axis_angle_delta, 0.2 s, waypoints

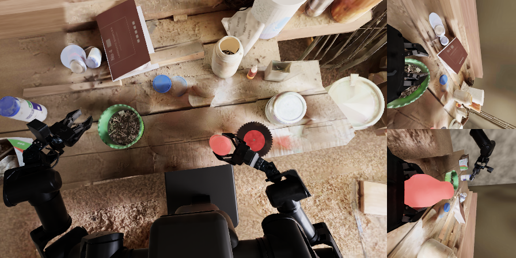R 272 -119 166, 51 77 -37, 83 -55 0, 72. L 432 396 222, 70 -47 -53, -56 -83 0, 46. Camera 287 -45 940, 7 3 -100, -10 -99 -4

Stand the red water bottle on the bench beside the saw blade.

right position: 0.0 0.0 -0.1; rotation: -0.01 -0.99 0.11 0.1; gripper: 10.7
left position: 0.0 0.0 0.0; rotation: 0.05 -0.83 -0.55 0.1; gripper: 4.6
